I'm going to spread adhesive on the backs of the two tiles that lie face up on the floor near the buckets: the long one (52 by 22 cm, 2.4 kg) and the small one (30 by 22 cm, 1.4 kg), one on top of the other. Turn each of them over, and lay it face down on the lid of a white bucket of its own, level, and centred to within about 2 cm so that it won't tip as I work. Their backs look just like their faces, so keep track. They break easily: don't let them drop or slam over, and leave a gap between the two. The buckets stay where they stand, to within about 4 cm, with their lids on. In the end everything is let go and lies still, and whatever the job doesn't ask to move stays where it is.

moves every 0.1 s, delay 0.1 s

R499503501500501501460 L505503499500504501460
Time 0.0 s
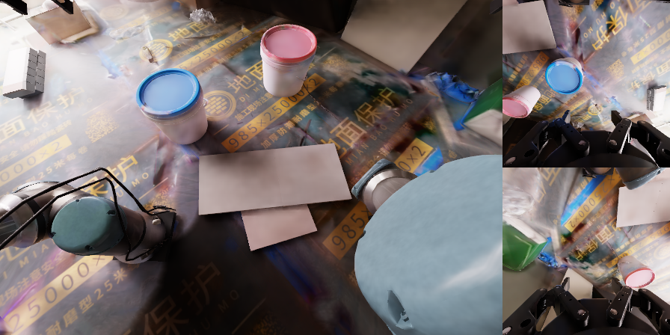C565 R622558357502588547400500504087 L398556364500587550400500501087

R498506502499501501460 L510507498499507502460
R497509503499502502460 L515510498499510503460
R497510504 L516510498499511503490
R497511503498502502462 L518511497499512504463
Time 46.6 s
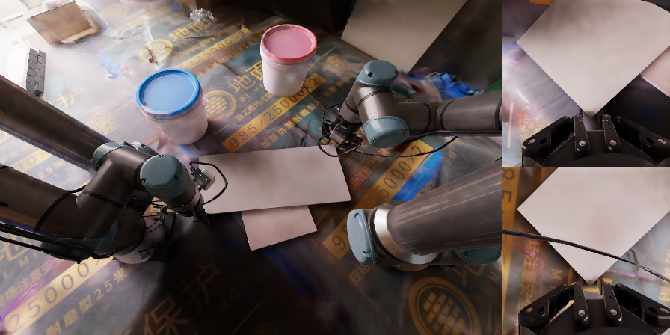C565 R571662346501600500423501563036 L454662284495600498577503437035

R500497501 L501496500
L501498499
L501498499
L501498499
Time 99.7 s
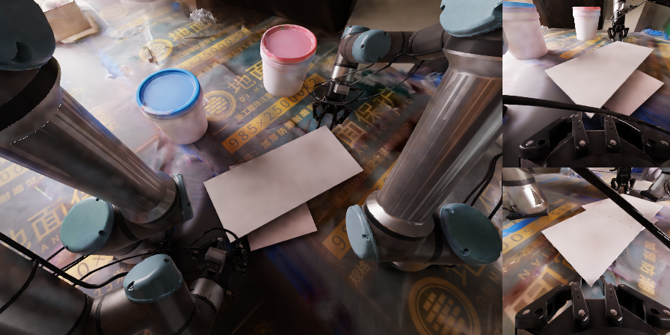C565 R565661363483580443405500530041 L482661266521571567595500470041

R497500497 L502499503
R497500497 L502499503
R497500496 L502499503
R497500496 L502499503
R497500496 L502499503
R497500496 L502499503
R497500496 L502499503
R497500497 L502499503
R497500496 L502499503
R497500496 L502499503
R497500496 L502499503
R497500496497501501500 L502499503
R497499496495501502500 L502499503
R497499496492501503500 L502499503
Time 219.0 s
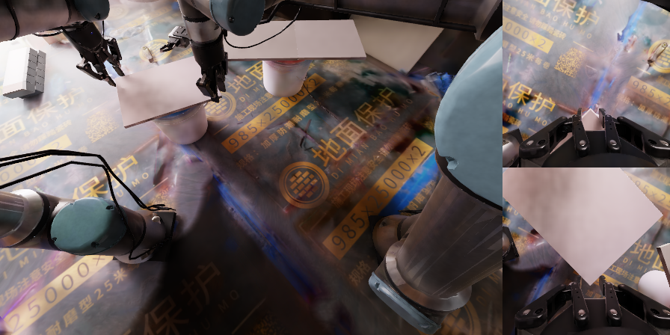C565 R472614364501600499537501593041 L389614382499600500536500593041

R496497501 L503500500
R496497500 L503500500
R496497500 L503500500
R496497500 L503500500
R496497500 L503500500
R496496500 L503499500
R496496500 L503499500
R496496500 L503499500
R496496500 L503499500
R496496500 L503499500
R496497500 L503500500
R496498501 L503501500
R496499501 L503502500
R496500501 L503503500
R497501500 L503503499
R497501500 L502503499
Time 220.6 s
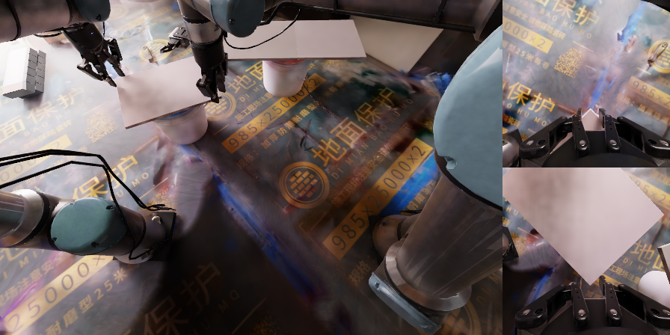C565 R472615364501600499537501593041 L389614383499600501536500593041

R498502500 L501502499
R499502500 L501502499
R502501500501500501504 L498501499499501500505
R505500499 L495501500499501500505
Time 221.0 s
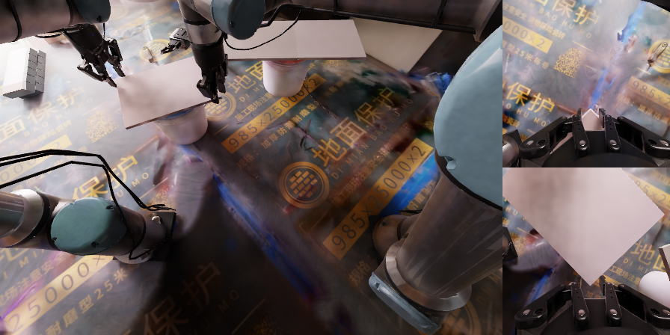C565 R472615364500600499537501593041 L389615383500600501536499593041

R505499499501500500511 L495500500499501500512
R506498499501500500512 L495500500499501500512
R506492500502497502540 L493494503498498499540
R506486500503494504540 L492490503497495498540
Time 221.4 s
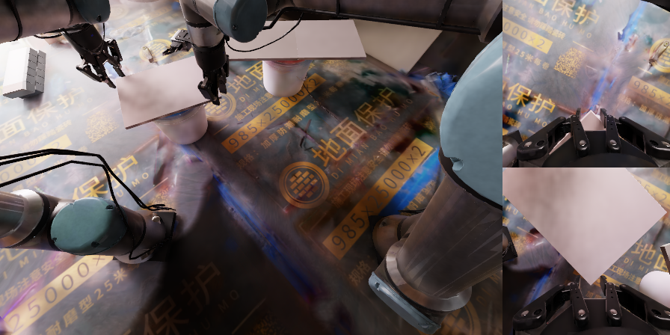C565 R473616364500600499536501593048 L388615383500600500537500593048

R505486500503494504538 L493489503497495498538
R506483500505490507536 L491488504494492497535
R508482500507486509525 L488487505492489496525
R508483501507486509512 L489488505492489495510
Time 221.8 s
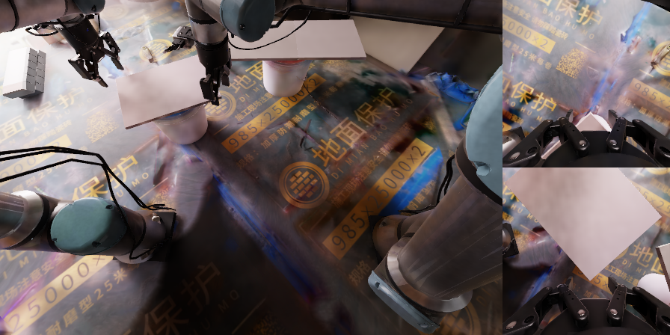C565 R474613363496600502531500595082 L386613383501600497533503594082

R509483501509483511500 L487489504489486494500
R509483502511481513500 L487490504487485493500
R509485505513479515500 L488492502485483491500
R508487507515477516500 L490494501483482490500
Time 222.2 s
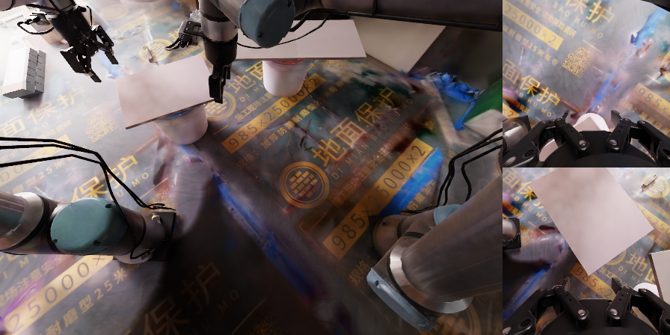C565 R476609364485599508516494599087 L383610385508599487521511597087

R507491511516477518500 L495498499481482489500
R506494514517478518500 L499501497480482488500
R504497517518478519500 L504504495479483488500
R502499519518479520500 L508507494479483487500
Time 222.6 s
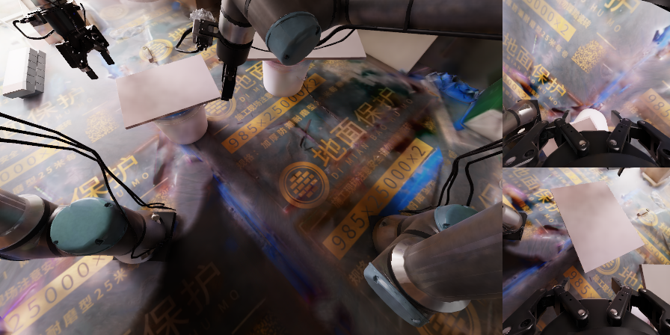C565 R478608366468593516498482598087 L382610384519594473508526596087

R501500520519480520500 L510508493478483487500
R500501520519480520500 L512508493478483487500
R499501518519480520500 L511507493477483487500
R499501516520480519500 L510506494477483487500
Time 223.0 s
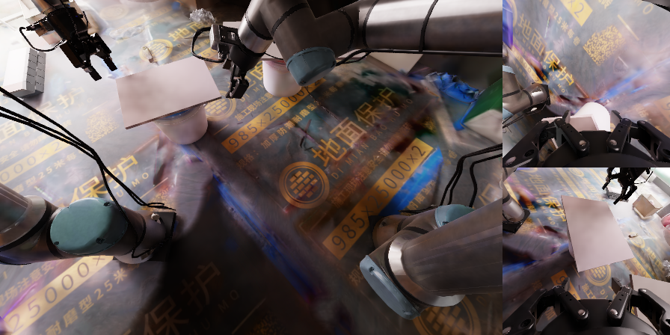C565 R478608370452585522487468594087 L384612383532587462500540591087

R498501513521481519500 L508505496477483488500
R498501511521481518500 L506504497477483488500
R498501508522481518500 L504503498477483489500
R498501505522481517500 L502502498477482489500
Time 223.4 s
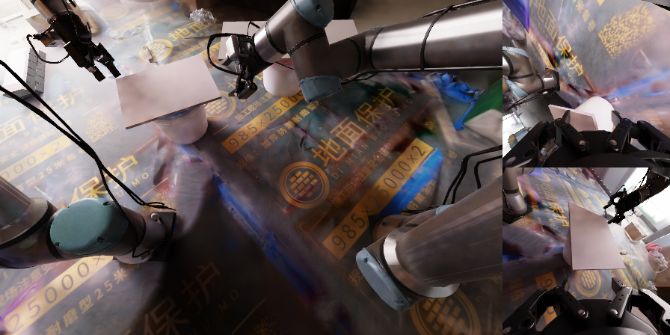C565 R477609374434570527478448583087 L386614381547573450492560580087

R497503503522481517500 L502502499477482489500
R497504501522481517500 L501501499478482489500
R496506500522482518500 L502501500478483488500
R496507498522482518500 L502501500477483488500
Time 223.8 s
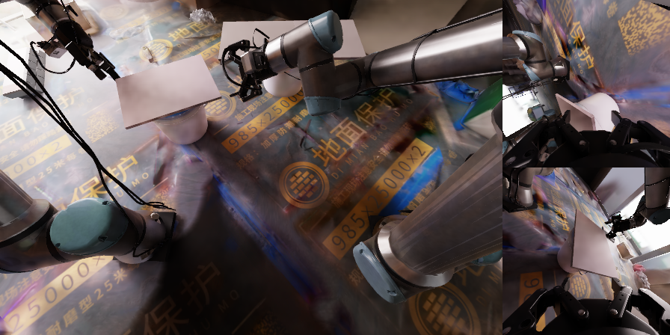C565 R476610375422557527475433570087 L387615381559560446487573567087

R495508497523483518500 L503501499477483488500
R495508495523483518500 L504500499477483487500
R495507494523483518500 L504500499476483487500
R495505492524483517500 L504499499476483487500
